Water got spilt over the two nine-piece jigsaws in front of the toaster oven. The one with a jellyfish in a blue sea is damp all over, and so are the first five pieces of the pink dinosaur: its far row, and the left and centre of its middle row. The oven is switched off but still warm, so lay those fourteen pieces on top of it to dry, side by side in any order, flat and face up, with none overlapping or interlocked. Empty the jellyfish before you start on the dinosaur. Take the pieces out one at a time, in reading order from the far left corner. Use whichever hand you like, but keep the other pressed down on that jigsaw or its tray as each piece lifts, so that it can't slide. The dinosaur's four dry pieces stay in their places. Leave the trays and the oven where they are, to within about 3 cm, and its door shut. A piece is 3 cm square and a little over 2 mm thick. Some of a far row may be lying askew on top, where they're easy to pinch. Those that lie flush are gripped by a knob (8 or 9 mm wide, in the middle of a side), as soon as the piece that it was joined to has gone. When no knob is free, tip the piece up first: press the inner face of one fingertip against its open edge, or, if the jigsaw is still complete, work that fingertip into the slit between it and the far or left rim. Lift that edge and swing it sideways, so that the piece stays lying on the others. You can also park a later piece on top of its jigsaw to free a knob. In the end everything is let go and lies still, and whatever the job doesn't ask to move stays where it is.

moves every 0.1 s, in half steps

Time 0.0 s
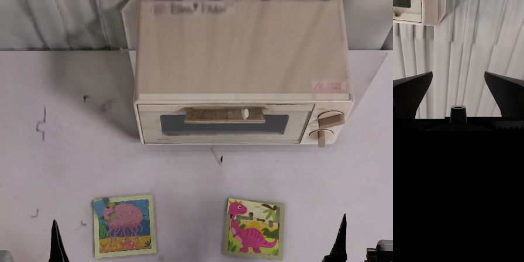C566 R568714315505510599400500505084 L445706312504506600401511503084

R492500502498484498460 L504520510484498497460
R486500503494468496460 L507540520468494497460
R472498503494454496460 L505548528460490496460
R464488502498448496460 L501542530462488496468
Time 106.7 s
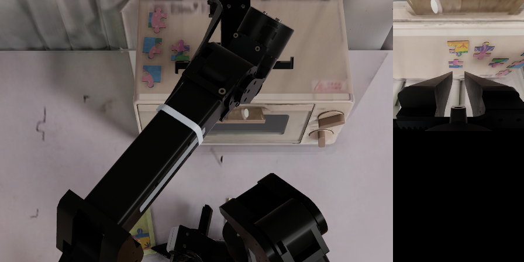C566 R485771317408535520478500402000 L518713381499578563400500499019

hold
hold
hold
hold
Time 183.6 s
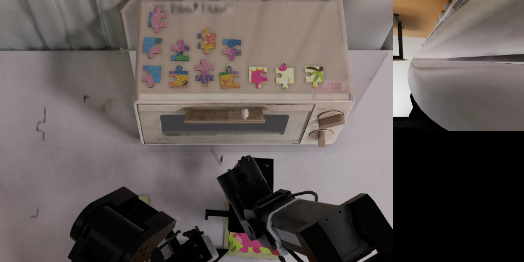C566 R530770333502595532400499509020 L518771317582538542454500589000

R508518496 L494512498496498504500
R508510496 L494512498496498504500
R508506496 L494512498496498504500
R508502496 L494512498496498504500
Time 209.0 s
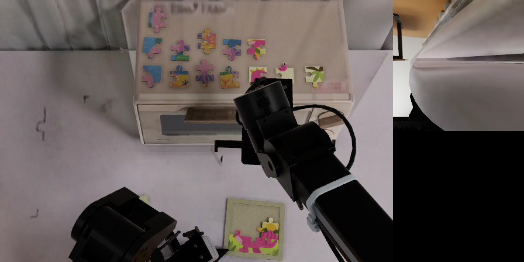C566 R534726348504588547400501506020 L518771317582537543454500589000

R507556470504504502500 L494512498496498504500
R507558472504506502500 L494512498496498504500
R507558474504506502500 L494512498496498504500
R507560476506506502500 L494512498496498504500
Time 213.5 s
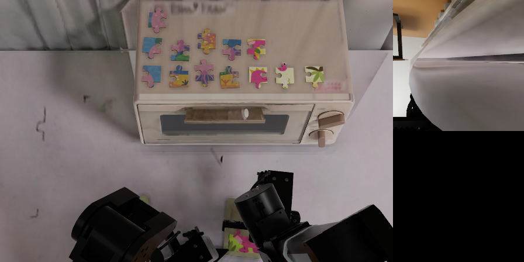C566 R538769331507588548401501513006 L518771317582537543454500589000

R498492504 L494512498494498506500
L494512496496498506500
R498498504 L494512496496498504500
R496498504 L494512498
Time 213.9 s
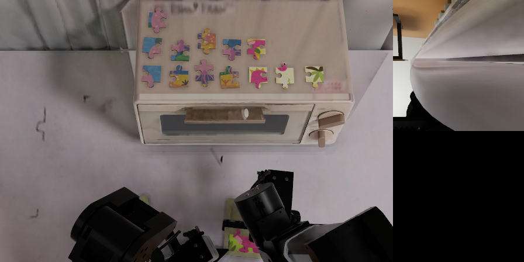C566 R538769331507588548401501513006 L518771317582538543454500589000

R498498504 L494512498
L494512498496498504500
L494512496496498504500
L494512496496498504500
R498476500 L494512498496498504500
R500452500 L494512498496498504500
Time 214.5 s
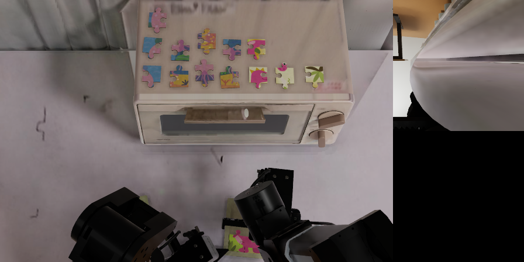C566 R538766332507587548401501513006 L518771317582538543454500589000

R505434512 L494512498496498504500
R513434519498498500495 L494512498496498504500
R517436523 L494512498496498504500
R509458514496494500495 L494512496496498504500
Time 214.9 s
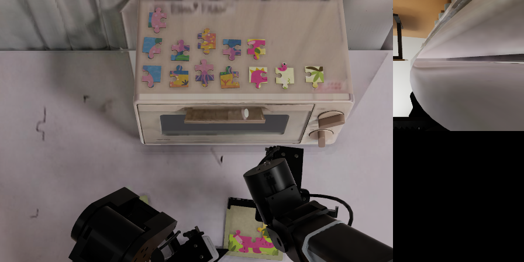C566 R540753336507587550401500514006 L518771317582538543454500589000

R509458514498494500495 L494512496496498504500
R511448519498494500495 L494512498496498504500
R511432529 L494512498496498504500
R507454518 L494512498496498504500
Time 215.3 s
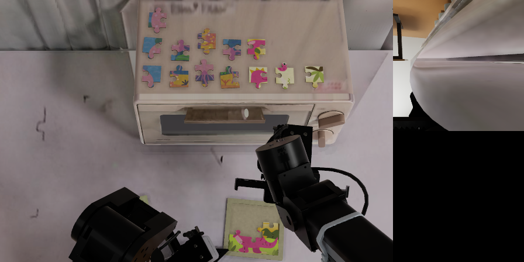C566 R543742341506586550401500512006 L518771317582538543454500589000

R507456514496494500495 L494506498496498504500
R511446521496494500495 L494500498496498504500
R511430531500494500495 L494494498496498504500
R507454518500494500495 L496494498
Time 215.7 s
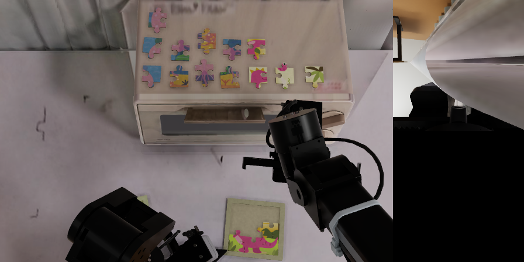C566 R545732346506586550401500511006 L517771317581540542453501588000

R507460520498494502495 L500480500
R509452530498494502495 L502468500
R510440542500494502495 L504456502
R510452546498492500495 L484446501506504494540
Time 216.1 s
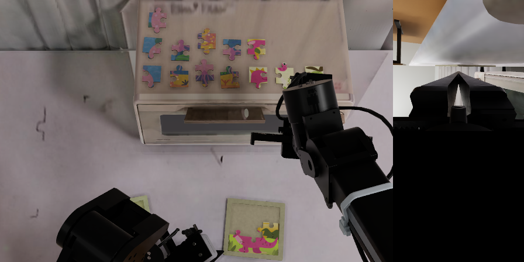C566 R547722353505586551400500509006 L515768316579545542452502588005

R510462550498492500495 L458442498506504492540
R508468550498494500495 L448444498508504492529
R504476554498494502495 L450442496510506492510
R503482558498494502495 L450442494510506492500
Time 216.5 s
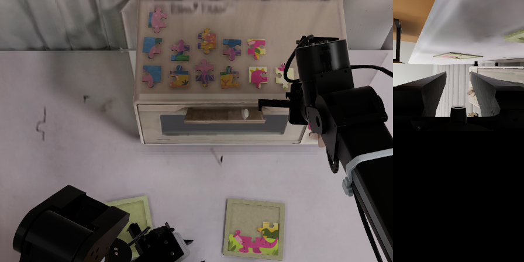C566 R550716364504586551400500507006 L503762314579545543451503587039

R504488556498494502495 L452444494508506492500
R504494554498494500495 L452444494508508492500
R502500556500494502495 L448444492510508494500
R500504554500494502495 L450448492510508494500
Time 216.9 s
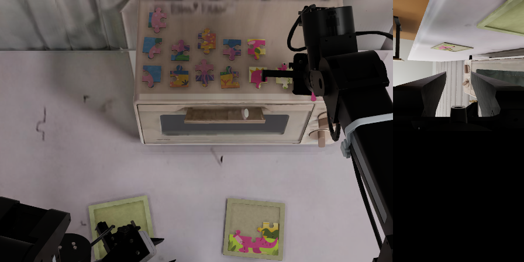C566 R551714375503586551400500505006 L491754313579544544450504587039

R501504562500494502495 L474464495508508494500
R501504572500494502495 L498478498508508496500
R502508552 L508482500510508496500
R500510550498494500495 L508478504512506495500
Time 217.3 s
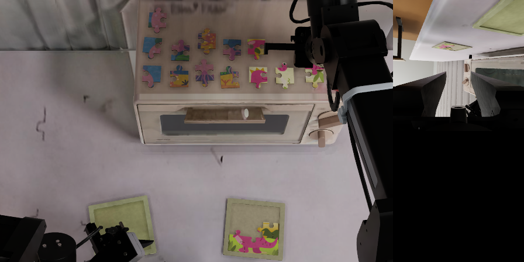C566 R552714387502586552400500504006 L488753312579544542451505587039

R499506564498494500495 L508478506510506494500
R500508552 L510478506510506494500
R501522532496496502495 L508484506508504496500
R497528530498496502495 L504490504506502498500
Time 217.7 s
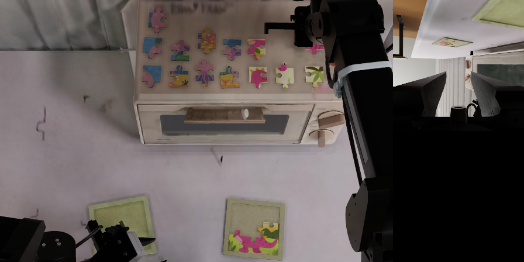C566 R553716396502586552400501503006 L489751313581541542453502588039

R497534524 L502494502
R498536510
R496520506
R494512504
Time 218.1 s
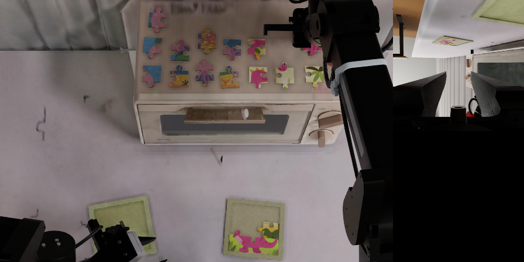C566 R553720398502586551400501503006 L489751313581541542454502589039

R494506504500496502515
R494506502500496502515
R494498502500496502511
R494490502
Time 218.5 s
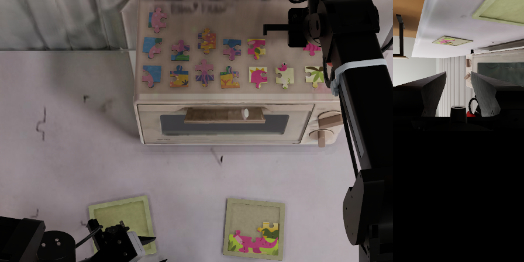C566 R553720398502586551400501502020 L489751313581540542454501589039

R496480502
R498482500
R498488498
R498492498
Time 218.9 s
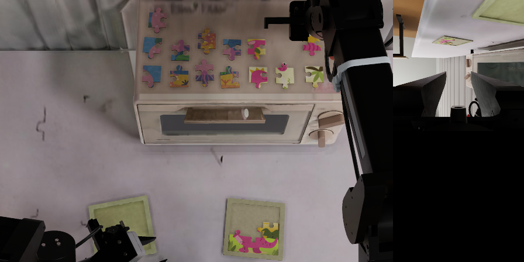C566 R553715398501585552400501501020 L489751313581540542454501589039

R498492500
R498492500
R498492500
R498496498
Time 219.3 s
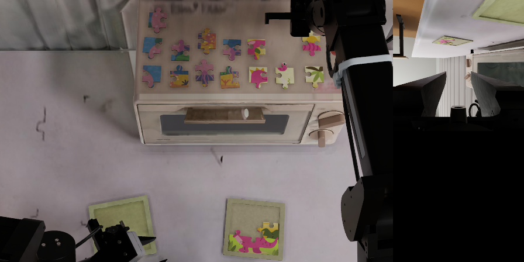C566 R553712398501585552400501501020 L489751313581540542454501589039

hold
R498506500
R498504502
R496504502
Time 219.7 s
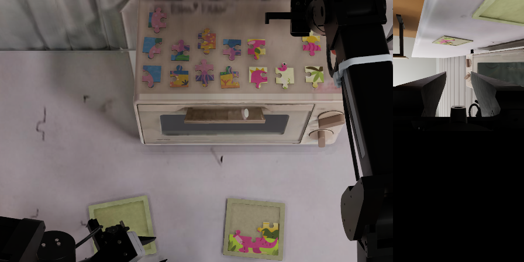C566 R553712398501586552400501501020 L489751313581540542454501589039

R498504500
hold
hold
hold
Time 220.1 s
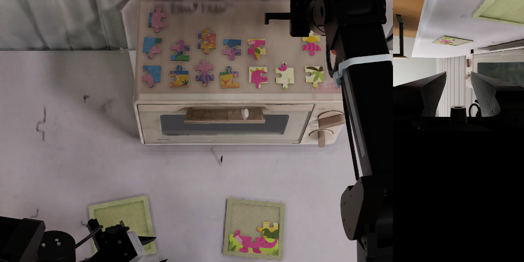C566 R553713398501586551400500501020 L489751313581540542454501589039

R503496472500500502521
R509490442500500502521
R509476440502500500511
R508466444508500500500
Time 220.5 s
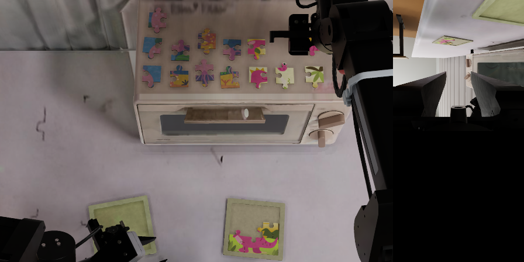C566 R554712388500587550400500501040 L489751313581540542454501589039

R509478436
R511482440
R511476440
R511478434
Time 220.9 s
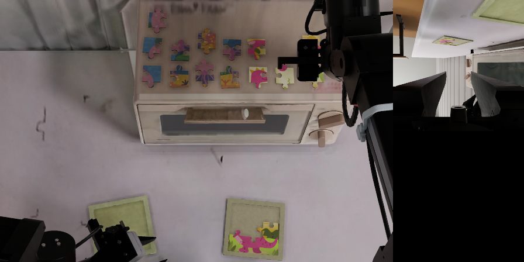C566 R556709375500586550400500501040 L489751313581540542454501589039

R509478438
R509478438
R509480436
R509482438
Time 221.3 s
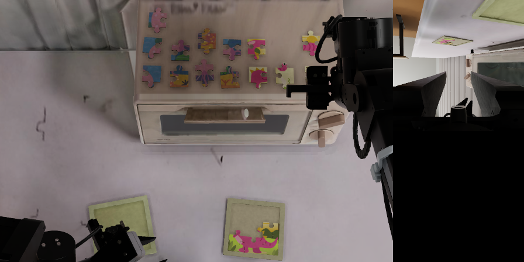C566 R558706362500586551400500501040 L489751313581540542454501589039

R506486462
R505490470
R505492468
R506488466
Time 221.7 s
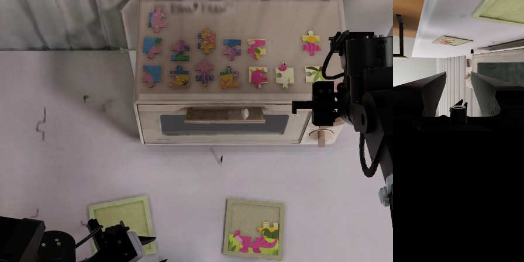C566 R559704356500586551400500501040 L489751313581540542454501589039

R503488472
R503492476
R503494478
R503494480
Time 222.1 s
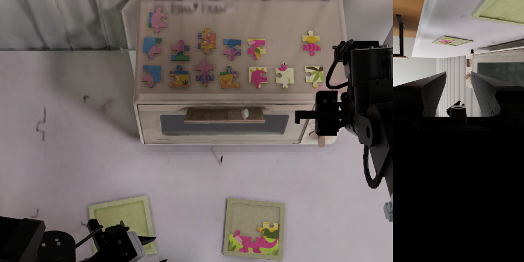C566 R559703352500586552400500501040 L489751313581540542454501589039

R501494480
R501494482
R501494484
R500496490
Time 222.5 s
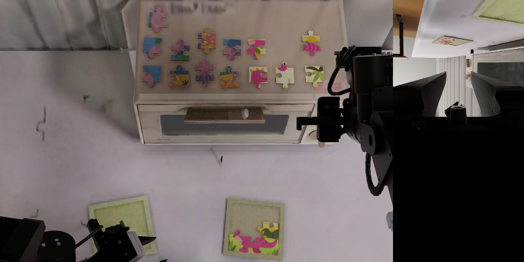C566 R559703350500586552400500501040 L489751313581540542454501589039

R500498494
R500498496
R500496496
R500496496
hold
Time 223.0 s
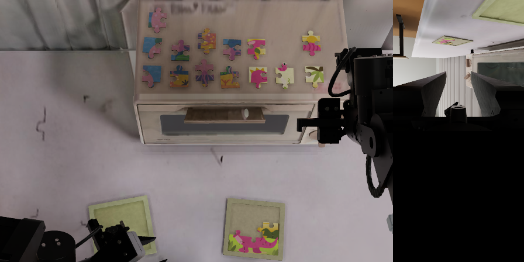C566 R560702349500586552400500501040 L489751313581540542454501589039

hold
hold
hold
hold
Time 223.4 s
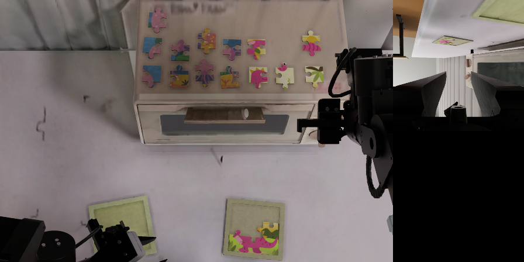C566 R560702349500586552400500501040 L489751313581540542454501589039

hold
hold
hold
hold
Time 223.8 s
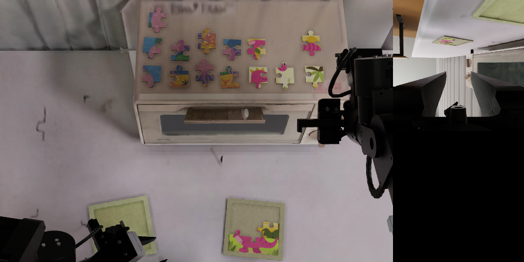C566 R560702349500586552400500501040 L489751313581540542454501589039

hold
hold
hold
hold
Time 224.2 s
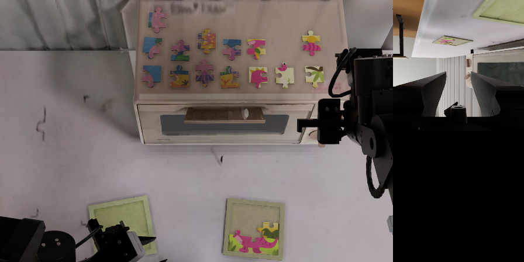C566 R560702349500586552400500501040 L489751313581540542454501589039

done
